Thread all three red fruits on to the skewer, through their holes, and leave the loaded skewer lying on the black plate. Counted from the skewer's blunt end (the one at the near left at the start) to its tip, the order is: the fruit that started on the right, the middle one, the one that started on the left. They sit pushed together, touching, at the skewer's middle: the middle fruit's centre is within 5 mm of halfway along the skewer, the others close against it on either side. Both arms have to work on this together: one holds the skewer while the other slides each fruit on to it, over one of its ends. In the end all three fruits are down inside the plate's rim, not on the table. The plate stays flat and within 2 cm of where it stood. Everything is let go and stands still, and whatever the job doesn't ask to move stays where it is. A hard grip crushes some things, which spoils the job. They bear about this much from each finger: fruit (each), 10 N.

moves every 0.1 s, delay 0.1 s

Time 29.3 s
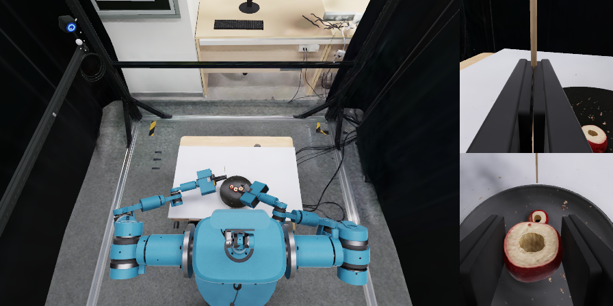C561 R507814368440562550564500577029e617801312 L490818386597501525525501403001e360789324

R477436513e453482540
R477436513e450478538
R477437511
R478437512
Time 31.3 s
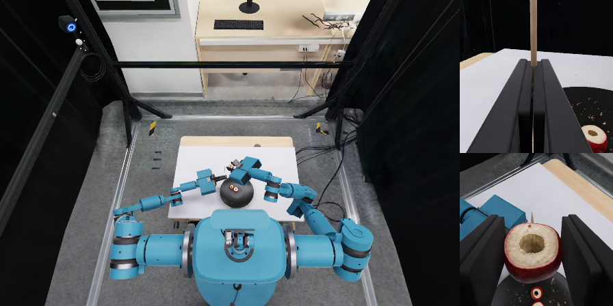C561 R494770380439561551564500577029e589779344 L490818386597501525525501403001e360789324

R477503509
R475503509
R477503508
R491505508
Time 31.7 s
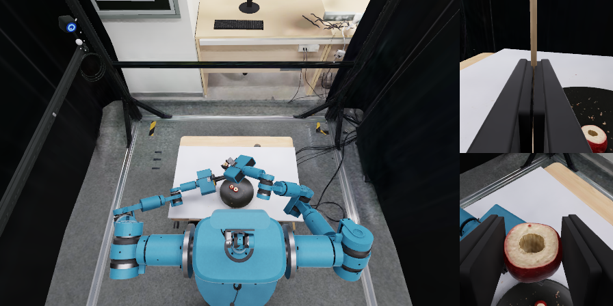C561 R486771384439561551564500577029e586777344 L490818386597501525525501403001e360789324

R504506509e511497505
R505504506e511497505
R502501503
hold
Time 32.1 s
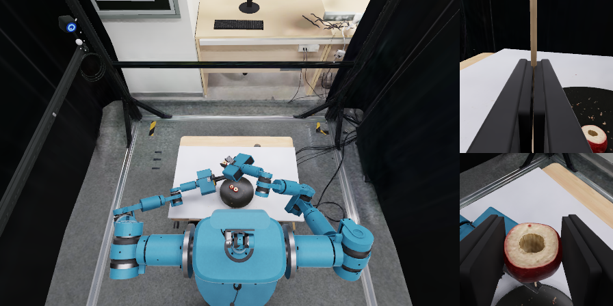C561 R486773387439561551564500577029e587776345 L490818386597501525525501403001e360789324

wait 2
R500501500
R500502500
R500503501
R499503501
R499502501
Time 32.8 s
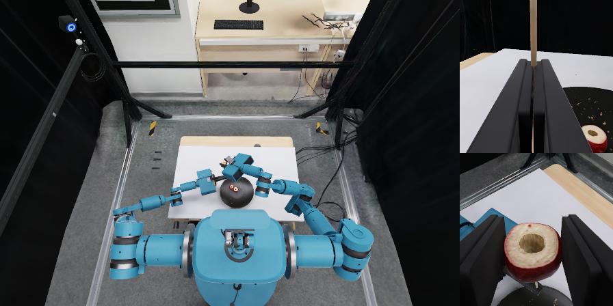C561 R485773387439561551564500577029e587776345 L490818386597501525525501403001e360789324

Re503496503
R500502500e504496503
R500503501
R500503501
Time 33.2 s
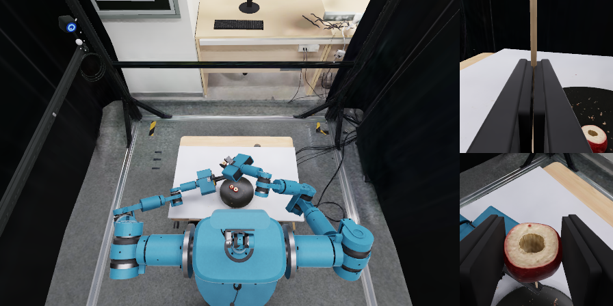C561 R485774387439561550564500577029e588776346 L490818386597501525525501403001e360789324

R500503500
R500503500
R500502500
R501502500
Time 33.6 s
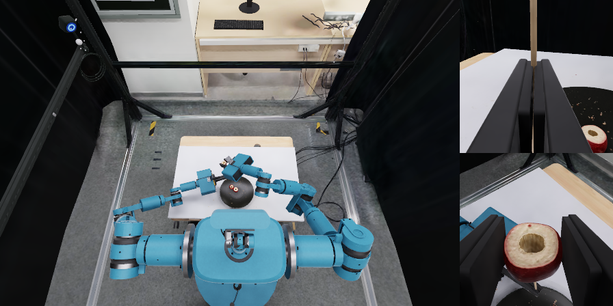C561 R485774387439561551564500577029e589776346 L490818386597501525525501403001e360789324

R501503499
R501503499
R500503500
hold
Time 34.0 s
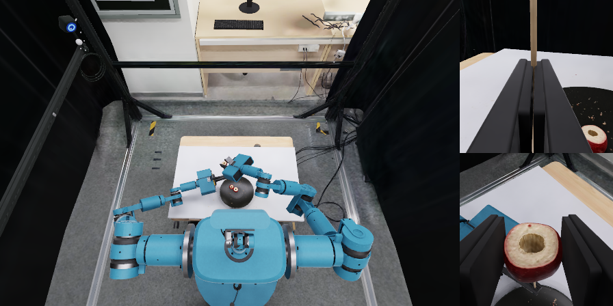C561 R485776387439561551564500577029e589777345 L490818386597501525525501403001e360789324

hold
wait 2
R500507500
R500513499
R500528499
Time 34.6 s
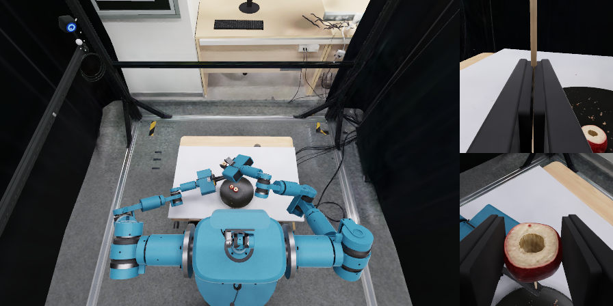C561 R485777387439560551564500577029e590779344 L490818386597501525525501403001e360789324

R500539499
R501547499
R501549499
R501547499
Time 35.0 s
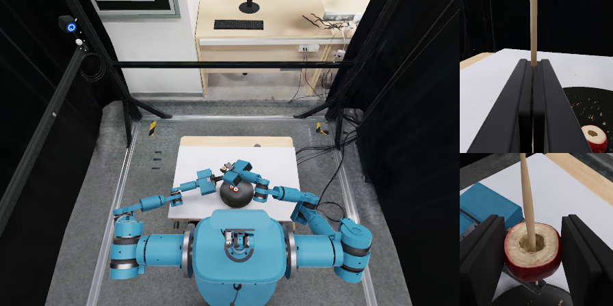C561 R485793387438560551564500577029e594786337 L490818386597501525525500403001e360789324

R501545499
R501533499
R501521499
R500509499
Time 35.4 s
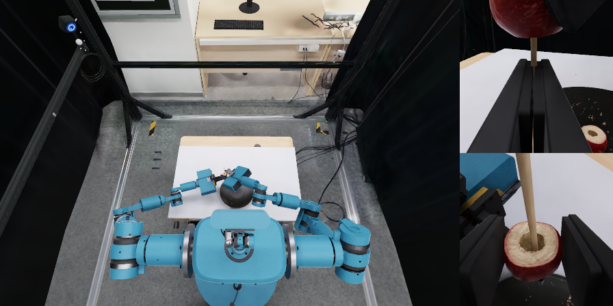C561 R485809387439561551564501577029e598793329 L490818386597501525525500403001e360789324

R500503499
hold
hold
R500500500500500500512
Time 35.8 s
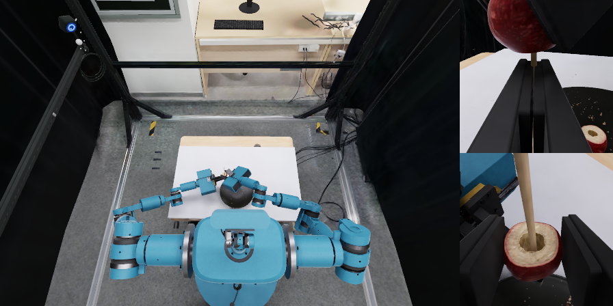C561 R485810387439561551564500577029e598793329 L490818386597501525525500403001e360789324

R500500500500500500512
R500500500500500500505
hold
hold
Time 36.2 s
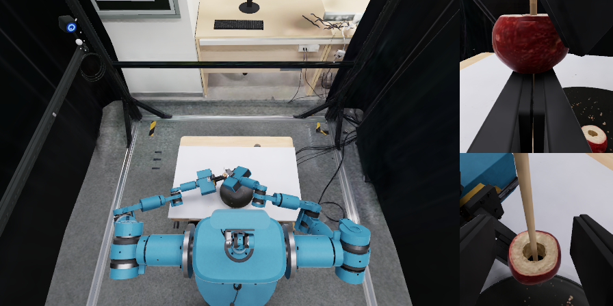C561 R485810387439561551564500577040e598793328 L490818386597501525525500403001e360789324

hold
R505500496
R511499492
R523504483
R532509476
R533527476
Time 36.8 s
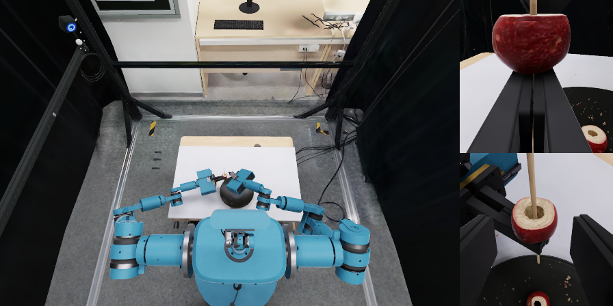C561 R491811382439560551564500577040e604796324 L490818386597501525525500403001e360789324

R530541478
R525544482
R520540487
R509528495
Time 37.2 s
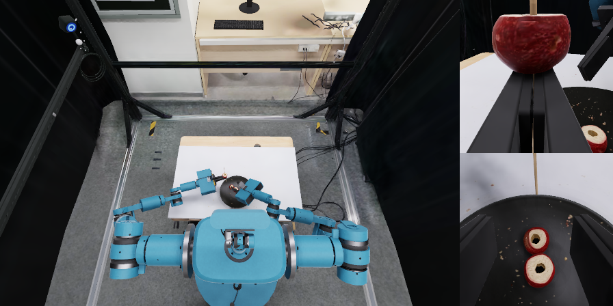C561 R502825373438560551564500577040e616802311 L490818386597501525525500403001e360789324

R500518501
R498507502
R500502501
hold
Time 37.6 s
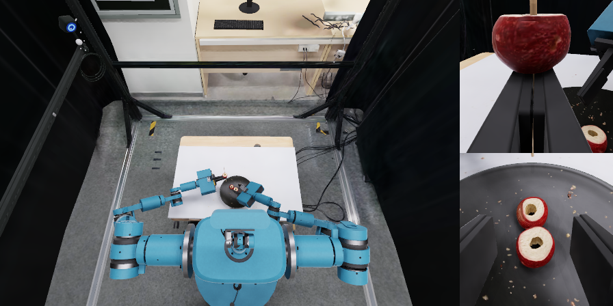C561 R504833373439561551564500577040e618803307 L490818386597501525525500403001e360789324

hold
R497505502
R495510504
R495514505
R495516504
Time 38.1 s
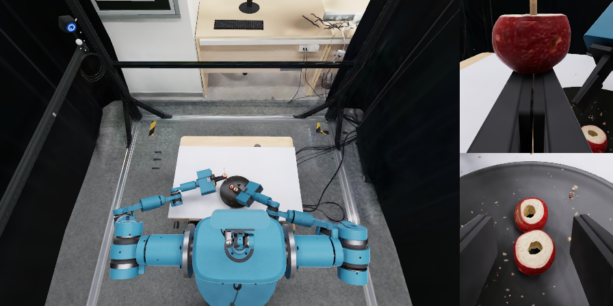C561 R502835374439561551564500577040e617803307 L490818386597501525525500403001e360789324

R496514503
R498512501
R499506501500500500487
R500502500500500500487
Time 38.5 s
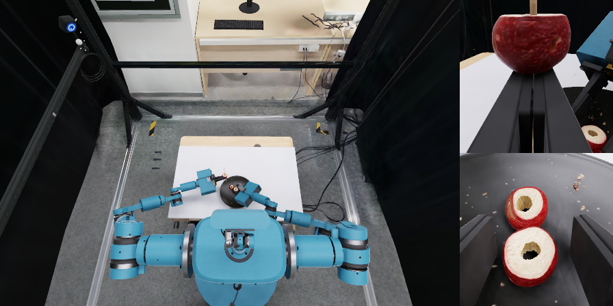C561 R501840376439561551564500577037e616804307 L490818386597501525525500403001e360789324

R500500500500500500494
hold
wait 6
R500500500500500500505
R500500500500500500505
